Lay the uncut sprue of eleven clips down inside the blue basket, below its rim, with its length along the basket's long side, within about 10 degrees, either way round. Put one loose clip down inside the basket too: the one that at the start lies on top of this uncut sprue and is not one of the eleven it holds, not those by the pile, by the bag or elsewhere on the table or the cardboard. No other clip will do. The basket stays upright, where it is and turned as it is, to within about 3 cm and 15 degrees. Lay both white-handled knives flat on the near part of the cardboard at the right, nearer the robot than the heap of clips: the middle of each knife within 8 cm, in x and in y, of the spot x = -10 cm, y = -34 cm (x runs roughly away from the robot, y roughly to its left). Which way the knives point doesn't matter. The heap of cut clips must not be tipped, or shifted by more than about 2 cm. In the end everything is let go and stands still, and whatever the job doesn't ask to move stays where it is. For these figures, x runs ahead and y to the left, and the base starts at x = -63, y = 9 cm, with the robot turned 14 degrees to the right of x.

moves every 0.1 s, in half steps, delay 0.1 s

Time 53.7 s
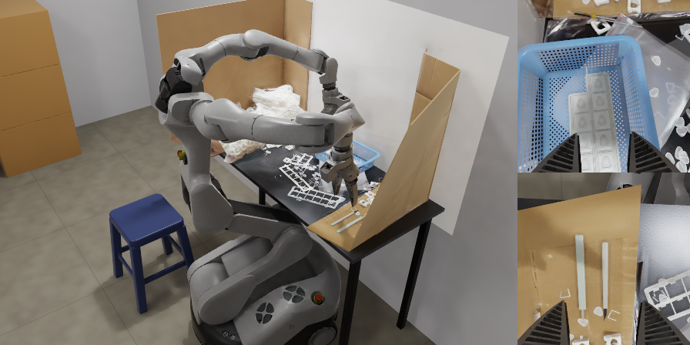C534 R575778621516598512437501578078e530675542 L581781721517594472417498445054e490664729 E500530

L409482504515566505500e464468534
L408492503515566505500
L408494503516566504500
L410492502515568499500
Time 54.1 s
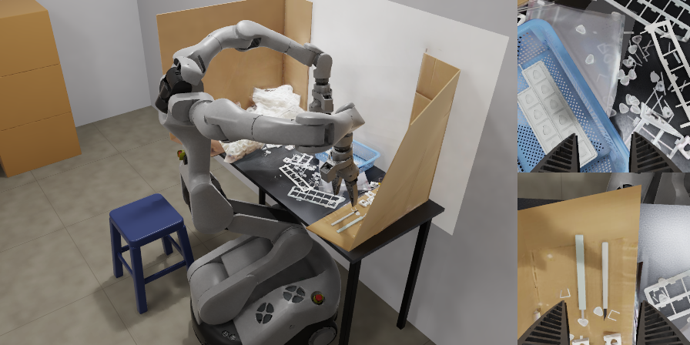C534 R575778621516598512437501578078e530675542 L561779723500598480401498488056e483656735 E500530

L411492500514568497500
L413494500515568495500
L417514500513568492500
L422532497512566490500
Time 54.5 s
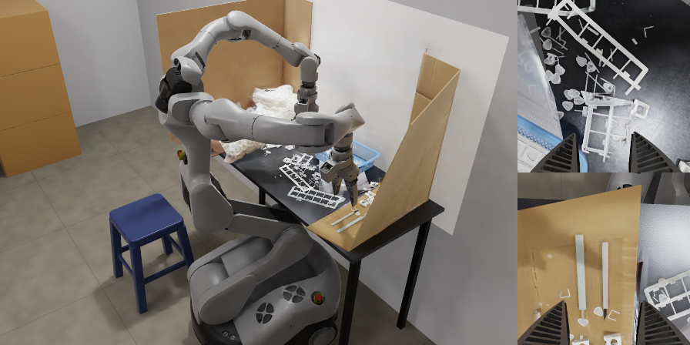C534 R575778621516598512437501578078e530675542 L541780726494600494407497537056e475649740 E500530

L434552493509546493500e472492518
L448566490504528495500e487508512
L468554495501512498500
L477540494
